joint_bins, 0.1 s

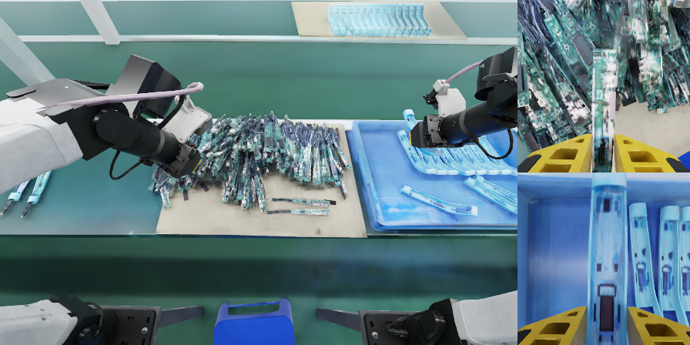R joints -14 101 75 -41 -7 -16, 402 -390 115, 41 2 -91, 5 -100 0, 24. L joints -26 88 69 -49 1 8, 317 156 148, 34 -17 -92, -55 -83 -5, 13. Camera 57 -1 559, 49 1 -87, 2 -100 -1

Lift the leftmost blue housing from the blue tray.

128 128 126 130 128 128 44 129 135 135 128 124 118 0
